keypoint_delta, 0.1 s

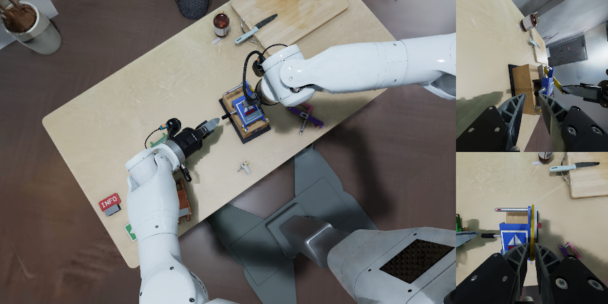R 95 746 277, -11 97 20, 88 0 48, 6. L -38 797 224, 65 42 64, 47 -88 10, 22. Camera 903, 0 99 17, 100 0 0

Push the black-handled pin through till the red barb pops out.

R502498497504500504494500498 L500500500502497500498504499
